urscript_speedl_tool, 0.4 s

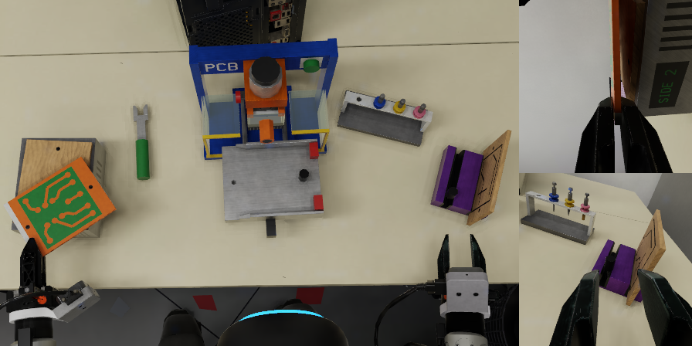R 284 841 143, 9 18 98, 96 -27 -4, 29. L -323 847 139, -13 5 99, -2 100 -5, 4. Camera 938, 0 96 28, 100 0 0

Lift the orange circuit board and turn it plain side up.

speedl(in_tool([0.030, -0.024, -0.006, 0.16, 0.28, -0.32]), a=5) # right
rq_move(160) # right
speedl(in_tool([0.134, -0.040, -0.001, 0.01, 0.38, -0.09]), a=5) # left
rq_move(255) # left
